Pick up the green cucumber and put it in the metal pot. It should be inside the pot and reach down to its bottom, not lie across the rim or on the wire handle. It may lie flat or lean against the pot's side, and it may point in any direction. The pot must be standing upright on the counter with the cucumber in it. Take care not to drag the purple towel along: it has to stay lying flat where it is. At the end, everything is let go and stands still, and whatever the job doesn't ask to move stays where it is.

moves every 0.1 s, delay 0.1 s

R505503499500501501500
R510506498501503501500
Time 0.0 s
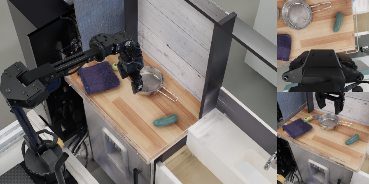C554 R495760444508600498449506586052

R522515495501504502500
R533521492500506502500
R540533489500507502500
R542540489500506503500
R536545489500507504500
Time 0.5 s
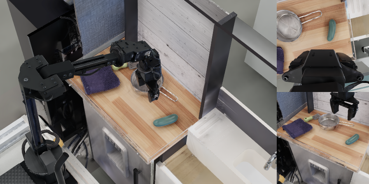C554 R508769442505600498456504590052

R529548491500507503500
R517544494500505503500
R510536495501505503500
R504524497501504502500
R501517497
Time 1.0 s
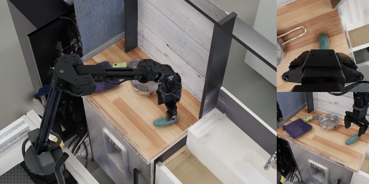C554 R518788440500600498464502593052

R500509498
R500504498
R501502498
R500502499
R500502499
R500503498
R501502499
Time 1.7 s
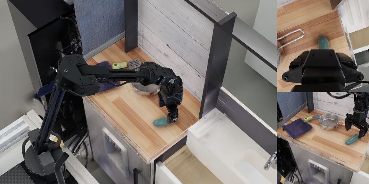C554 R519790440501600499465501594052

hold
hold
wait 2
R497504497
R496506495
R496513496500499501500
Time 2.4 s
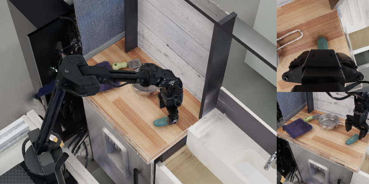C554 R519791439501600499465501594052

R497518498
R497520498
R498518499
R499513499
R499508499
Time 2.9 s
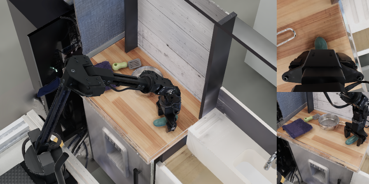C554 R518799438501600499465501594052

R499504500499499500460
R500501500500499500460
R499501500500499500462
R499501500499499500476
R499500500499499500476
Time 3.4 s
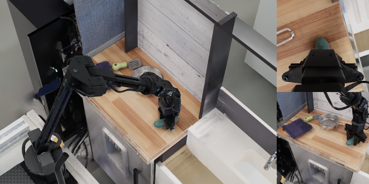C554 R518800438500600499465501594024

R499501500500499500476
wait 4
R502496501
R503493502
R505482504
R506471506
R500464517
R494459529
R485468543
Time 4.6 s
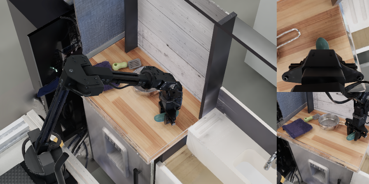C554 R518793441498600498466501594024

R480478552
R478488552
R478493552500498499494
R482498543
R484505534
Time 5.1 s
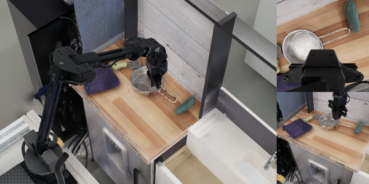C554 R509785464501600501466500594000

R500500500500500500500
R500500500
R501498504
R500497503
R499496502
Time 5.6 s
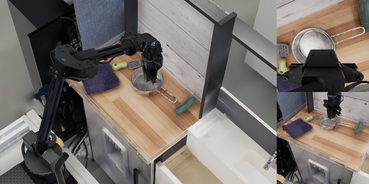C554 R507787468500600500465500594000

R499497502
R500496502
R504493499501499498540
R508490496502498496540
R523491485502497494533
R537489476503496492514
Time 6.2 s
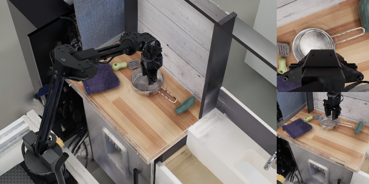C554 R507786468501600500463500593035

R548494467503498492500
R551499464503498492500
R544505470504498492500
R535512474503499494500
R520515484501499496500
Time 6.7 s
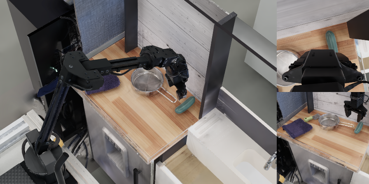C554 R528785454516599507455501589043

R510513492501500497500
R504507497
R502502499
R501501498
R501501498
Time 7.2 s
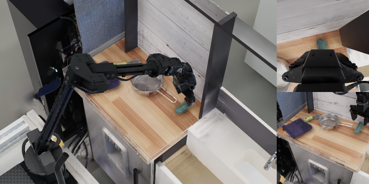C554 R533788452520598508454502589043

hold
R503503499
R504507499
R506510499
R505512500501500501500
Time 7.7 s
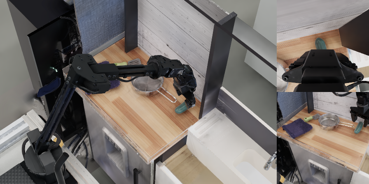C554 R533791452519598508454502589043

R504513501
R504512500
R504512501
R504512501
R504509501
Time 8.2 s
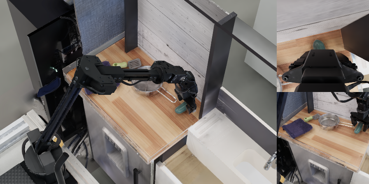C554 R534798452518598508454501589043

R504506501
R503502501501500499460
R502499501501500499460
R501499501500500500470
R501499500500501500478
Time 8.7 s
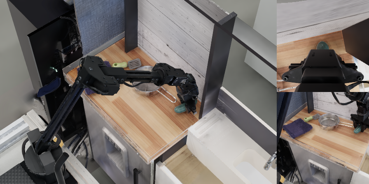C554 R535800452518598509454501589022

R501499500500500500478
R501499500500500500478
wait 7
R501497499
R501495499
R502485499
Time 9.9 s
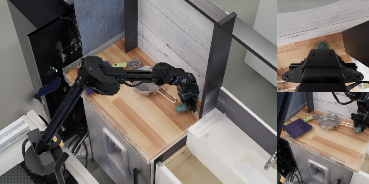C554 R536799452519598509454501589022

R502478498
R498469500
R496459503
R482466514
R470476524
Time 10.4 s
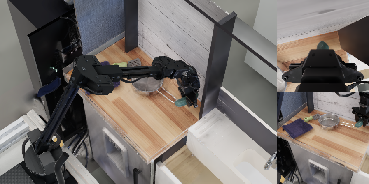C554 R535787452519598510456499590022

R461486530
R458493532500497499490
R459497532
R460498531
R465501527500497499490
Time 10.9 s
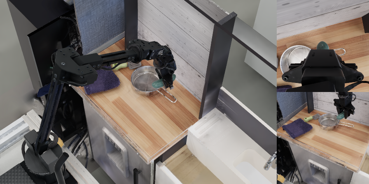C554 R515785466518598509457500590022

R471504522500497499490
R481505514
R489504508
R495502503
R498501501
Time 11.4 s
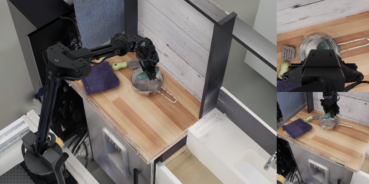C554 R507787472518598509455500589022

R498501500
R498500500
R498499500
hold
R498500501
hold
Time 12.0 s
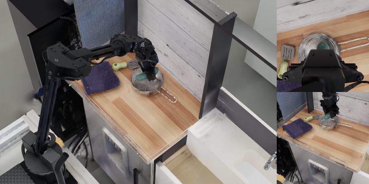C554 R507787472518598509455500589022

hold
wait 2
R501504501
R501509503
R500518502
R500525501
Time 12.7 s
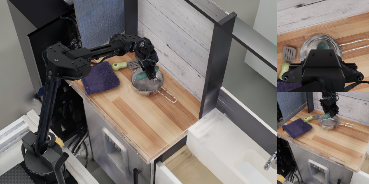C554 R508788473520597511455499589022

R498527498
R498523498
R499516499
R500512498
R500507498
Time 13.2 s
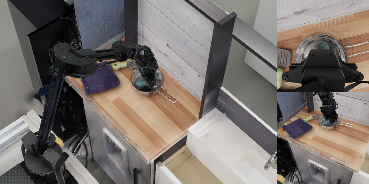C554 R508797473520597510455500589022

R500505499
R500503499
R499503499
R500503499
R500503499
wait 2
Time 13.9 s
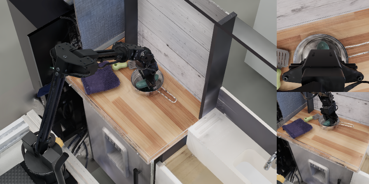C554 R507798473519598510455500589022

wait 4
R500500500500500500514
R500500499500500500514
R500500500500500500512
hold
hold
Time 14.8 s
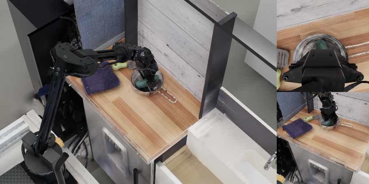C554 R507798473519598510455500589035

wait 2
R502496501
R503492503
R504480505
R504469505
R501459502501500500516
R499452500502500499516
R498462500502500498509
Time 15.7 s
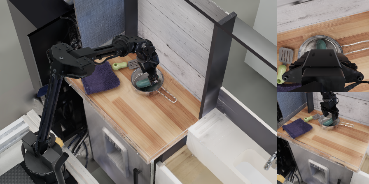C554 R508789473518598507455502589046

R497473500
R498486500
R499491502
R498494502
R499494502
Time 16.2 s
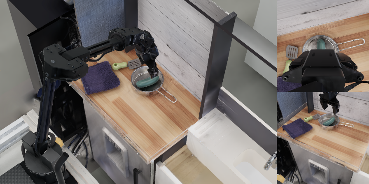C554 R507781473519598508455502589051

R499495502
R499494501
R499496502
R499498501
hold
hold
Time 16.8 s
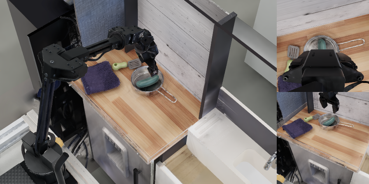C554 R507780473520598508455501589051

hold
hold
hold
hold
hold
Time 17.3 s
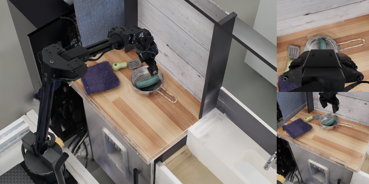C554 R507780473520598509455501589051

hold
hold
hold
hold
hold
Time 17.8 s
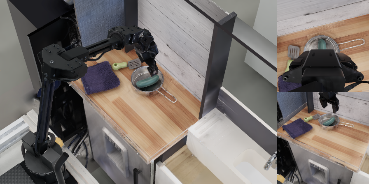C554 R507780473520598509455501589051

done
